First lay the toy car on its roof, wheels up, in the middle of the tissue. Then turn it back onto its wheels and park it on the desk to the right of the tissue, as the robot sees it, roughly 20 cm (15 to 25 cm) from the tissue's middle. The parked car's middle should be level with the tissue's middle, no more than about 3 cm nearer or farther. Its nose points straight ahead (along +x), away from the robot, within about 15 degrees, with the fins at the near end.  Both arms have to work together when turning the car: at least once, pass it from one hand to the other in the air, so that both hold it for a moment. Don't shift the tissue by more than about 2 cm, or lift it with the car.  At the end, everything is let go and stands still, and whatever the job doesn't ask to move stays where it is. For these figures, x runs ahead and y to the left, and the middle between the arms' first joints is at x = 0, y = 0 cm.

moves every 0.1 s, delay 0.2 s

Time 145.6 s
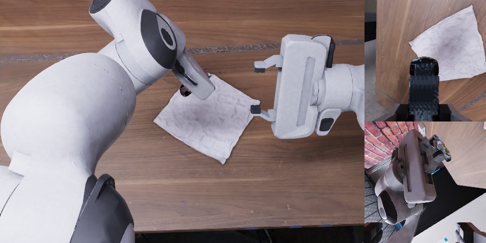C565 R530689355400498497501580441076e638640264 L510716375553585495461530587028e461614276

R511500499489498498500 L517542514510510522500
R509499500493498499500 L517541514510510523500
R508498500495498499500 L517541514510509522500
R508498500496498500500 L517541514510509520500
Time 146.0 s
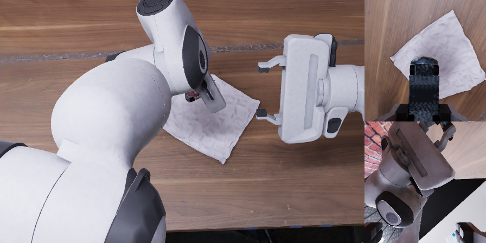C565 R532689354400500496503573432076e637637264 L514732377526596496467513594028e471621282

R508498500497499500500 L514542513508507515500
R508498501497499500500 L511543512507505511500
R508499500497499499500 L507540511505502506500
R508499500497499499500 L504537511504500503500
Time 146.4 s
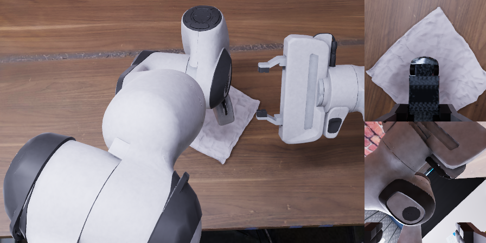C565 R532689354400499496503572431076e636637264 L517744378511599498474504596028e478628285

R508499500497499499500 L503528510504499501500
R508499500497499499500 L503521509504499500500
R508499500497498499500 L504513508503499499500
R508499500497498499500 L505509507503499499500
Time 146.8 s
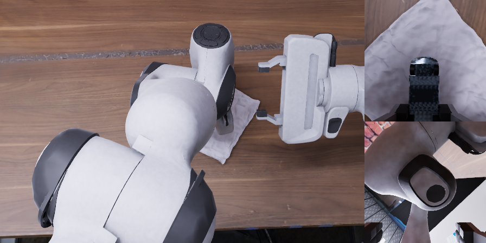C565 R532689354400499496502572431076e636637263 L517756378507600499474503597028e482635289

R507499500 L506506507503499499500
R506499500 L506505507503499498500
R505499500 L506503506503499498500
R504499500 L506502506503499498500
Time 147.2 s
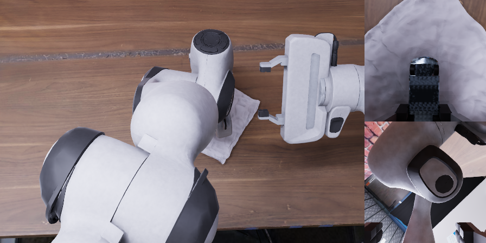C565 R533689354400500495503571430076e636636263 L517759379507600500474502597028e483637290

R503499500 L506500506503499498533
L507498506502499498533
L507498505502499498522
L506498505502499498500
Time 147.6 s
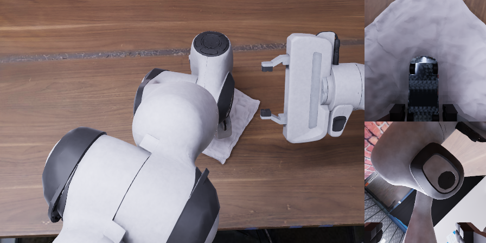C565 R533689354400500494504571429076e635635263 L516760379506600500474502597061e483638291

L506498505502499498500
L506497504502499498500
L506497505502499498500
L506497505502499498500
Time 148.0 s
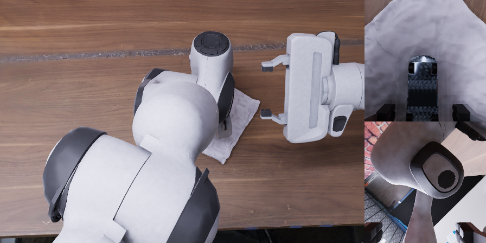C565 R534689354400500494504570429076e635635263 L517760379506600500474502597059e483638291

L506491504502499498519
L506486504502499498519
L506483504502499498509
L505481503
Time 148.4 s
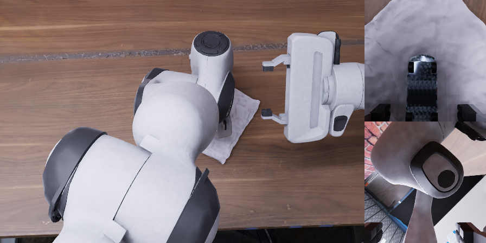C565 R534688354400500494504570429076e635634263 L517760380507600500474501597079e483638291

L504479501
L503478500
L502478499
L502478498
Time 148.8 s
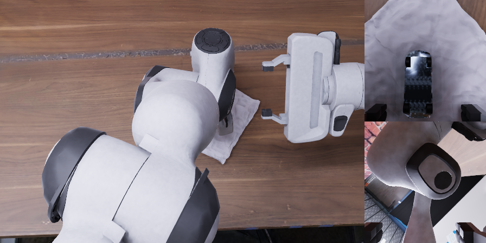C565 R534688354400500494504570429076e635634263 L518757381508600501474501597077e483637290

L501479498
L501482497
L500485497
L500488496
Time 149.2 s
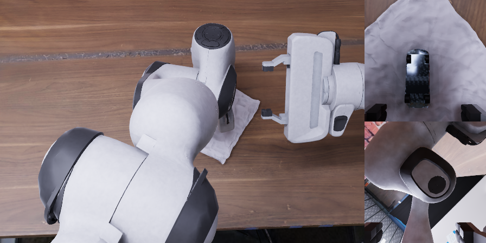C565 R534688354400500494504570429076e635634263 L518755381508600501474501597077e482636290

L500489496
L500489496
L500489496
L501489496
L500490495
L500492495
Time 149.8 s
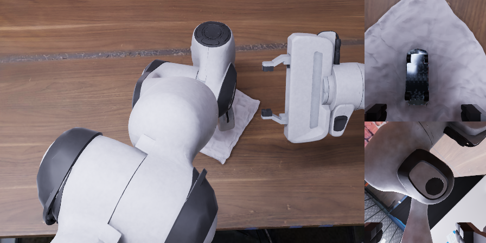C565 R534688354400500494504570429076e635634263 L518753381508600502474500597077e482635289

L500495496
L500497496
L500497497
L500497497
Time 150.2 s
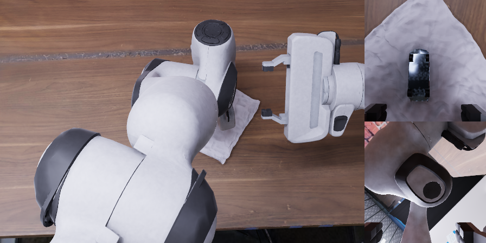C565 R534688354400500494504570429076e635634263 L518752381508600502474501597077e482634289

L500497497
L500497497
L500497497
L500497497
L500498498
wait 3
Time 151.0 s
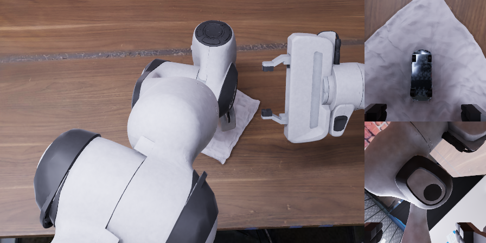C565 R534688354400500494504570429076e635634263 L518752380508600502474501596077e482634288

hold
L499506500
L498511499
L498517499
L498521499
L499523501
L500524502
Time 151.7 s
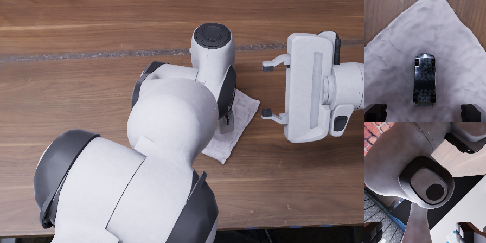C565 R534689354400500494504570429076e635634263 L517754379507600501473501596077e482634288

L501522503
L503519504
L504514505
L505510505501501498500
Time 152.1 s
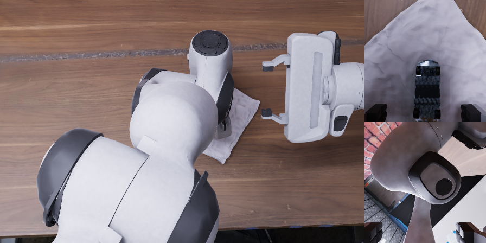C565 R534689354400500494504570429076e635634263 L515758378506600501473501596077e482635289

L505508506501501497495
L505508506501501497495
L505508506501501497491
L505508506501501497491
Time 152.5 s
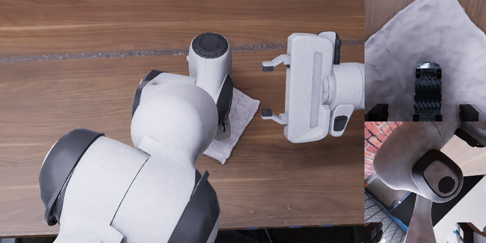C565 R534689354400500494504570429076e635634263 L515759378506600501473501596069e483636289

L505508506501501497491
L505508505501501497491
L504507505501501498491
L502504505500501499491
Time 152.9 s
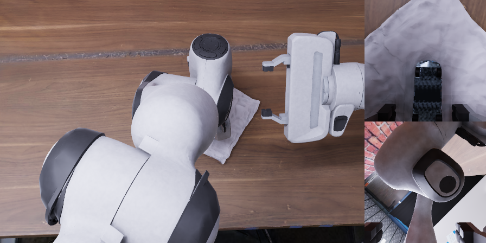C565 R534689354400500494504570429076e635634263 L516760378507600502473500596048e483636290

L502502504500501499491
L502500504500501499495
L502500504500501499491
L502500503500501499491
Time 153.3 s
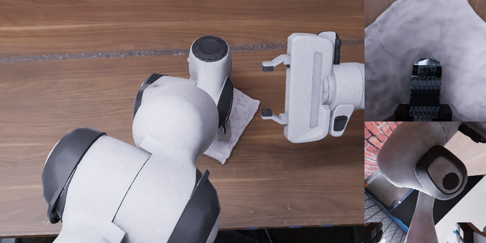C565 R534689354400500494504570429076e635634263 L516761378507600502473500596032e483637290

L501500503500501499491
L501500503500501499495
L501500503500501499495
L501496503500501499495
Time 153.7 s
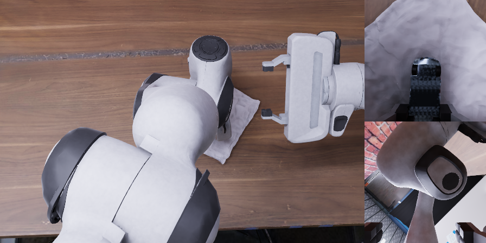C565 R534689354400500494504570429076e635634263 L516761378507600502473500596028e483637290

L501492503500501499506
L500480502501502497500
L499469500502503495500
L496456496504505491500
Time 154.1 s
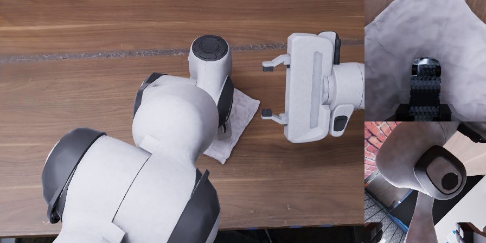C565 R534689354400500494504570429076e635634263 L517759379508600503474499597028e482636290

L493447491506507488500
L490452487505506489500
L487450482506507488500
L487450480507508487500
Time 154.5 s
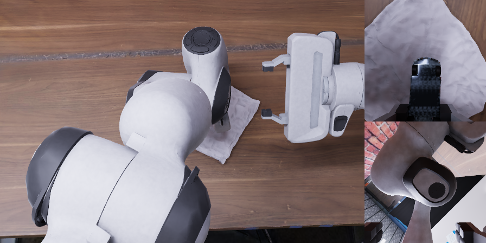C565 R534689354400500494504570429076e635634263 L516748381519598509479495598028e476630287

L488456481507508488500
L487454480507508487500
L487451480508509486500
L488456481507508488500
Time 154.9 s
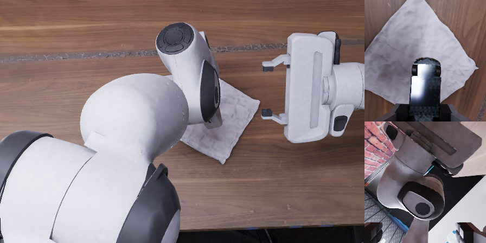C565 R534689354400500494504570429076e635634263 L514737379531594515485490598028e469622284

L487454481508508488500
L488452480508509488500
L490457481508508489500
L489455480508509488500
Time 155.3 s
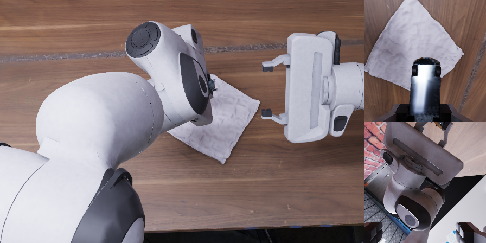C565 R534689354400500494504570429076e635634263 L512724377546586520490483598028e461615278

L489453479508510487500
L490459480507509489500
L489460479508510487500
L489462478509511485500
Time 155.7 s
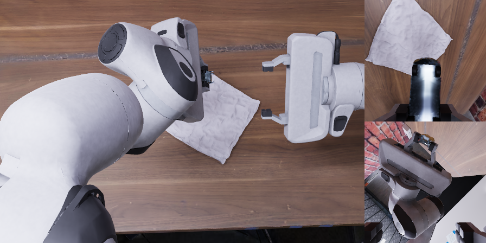C565 R534689354400500494504570429076e635634263 L509711375560576525495473596028e455609270

R496500502 L488467477510513482500
R492501503 L486472477511513481500
R482501507 L486477477512513481500
R474501511 L486480477512513481500
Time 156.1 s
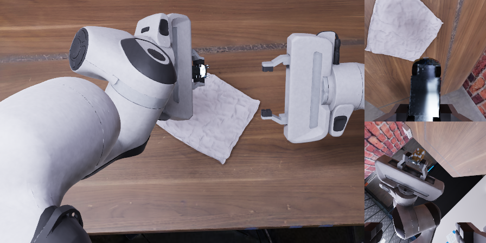C565 R533689354400500493505570429076e634634265 L506702372576560525499462592028e451606265

R467500516 L488481477512513481500
R462499519500503501500 L488480478512512481500
R461498521500504502500 L487479479512512480500
R464498520500504503500 L487480479512511481500
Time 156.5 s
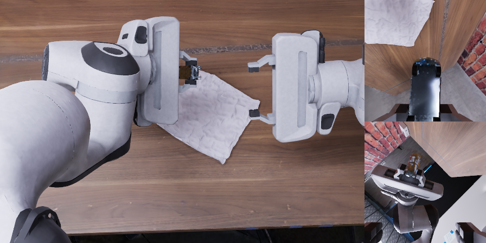C565 R523690356400503491509570429076e632635270 L503697368589540522502449586028e448605263

R474498517501504504500 L490484482509508486500
R479498516501504505500 L492487483508507487500
R484497515501505505500 L494488484507507488500
R485497515501505505500 L495489485506508488500
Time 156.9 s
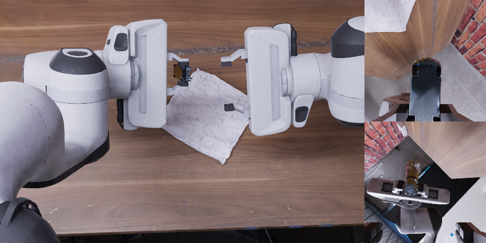C565 R514690358401505490510570429076e628635277 L500693365595525518501440580028e445605263

R487497513501505505500 L494492487505506490500
R488498512501504506500 L494494488505506490500
R490498511501504506500 L495495488505506489500
R492498511501505506500 L495495488505507489500
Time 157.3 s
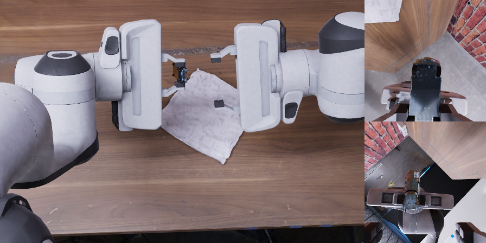C565 R511690359401505490510570429076e626635279 L499689363598516514500435576028e444605264

R493498511501505505500 L494495489504507489500
R495498510501505505500 L494496490504506490500
R496498509500504505500 L495496491504506490500
R498498508500504505500 L497497493502505493500
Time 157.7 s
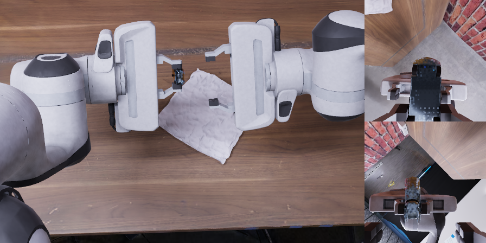C565 R509690360401504491510570429076e625636281 L497687361599506510497431572028e442606265

R498497508500505505500 L498499495501504495500
R498497507500505505500 L499500496500503497500
R498497507501504505500 L500500496500503498500
R498497507501504505500 L500500496500503498500
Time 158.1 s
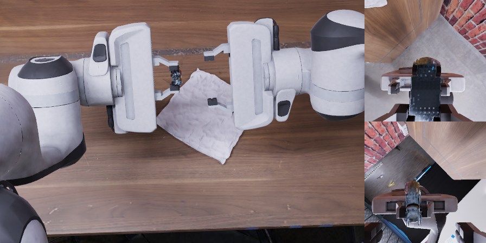C565 R508690361401504491510570429076e625636281 L497687360600502508495429570028e441606266

R498497507501504505500 L500500496500503498500
R499497507501504505500 L500500496500503498500
R499497507501504505500 L500500495499503498500
R499497507501504505500 L500500495499503498500
R498497507501504505500 L499501496499503498500
R498497507501504505500 L499501496
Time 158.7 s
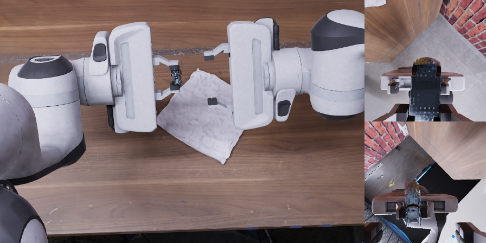C565 R508690361401504491510570429076e625636281 L497686360600501508495429570028e441606266

R498498506500504504500 L499501497
R498498505500503504500 L499501497
R499498505500503503500 L500501497
R499498504501503503500 L500501497
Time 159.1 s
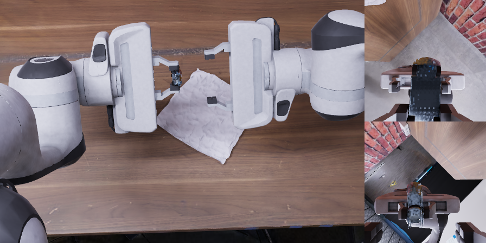C565 R508690361400503492508570429076e626637282 L497687360600501508495429570028e441607267

R499498504501503503500 L500501496
R499498504501503503500 L500501496
R499498504500503503500 L500501496
R499498504500503503500 L499501496
R498499504500502503500 L499501497
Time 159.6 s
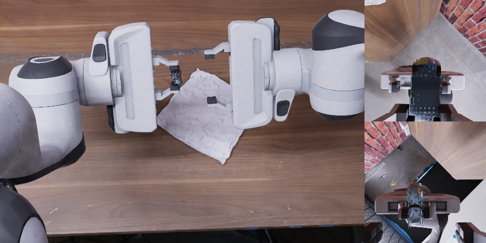C565 R508690361400502492507570429076e626637282 L497687360600501508495429570028e441607267

R498499503500502502500 L499502497
R499499503 L500502497
R499499503 L500501497
R499499503 L500501497
